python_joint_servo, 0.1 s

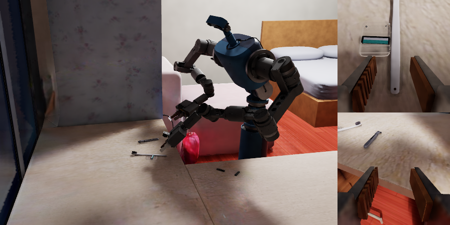R joints -44 46 -122 -61 70 96, 314 -197 70, 91 24 -34, 25 -97 -1, 29. L joints -2 68 -87 -23 50 -61, 498 125 47, 61 -29 -74, -43 -90 -1, 30. Camera 1032 1677 835, -32 -88 -34, -94 34 0
right.servo_j([-0.761, 0.797, -2.124, -1.059, 1.214, 1.683])
right.gripper.move(0.029)
left.servo_j([-0.039, 1.188, -1.521, -0.393, 0.875, -1.060])
left.gripper.move(0.030)

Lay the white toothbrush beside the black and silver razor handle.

right.gripper.move(0.030)
left.servo_j([-0.013, 1.202, -1.478, -0.377, 0.835, -1.043])
left.gripper.move(0.025)
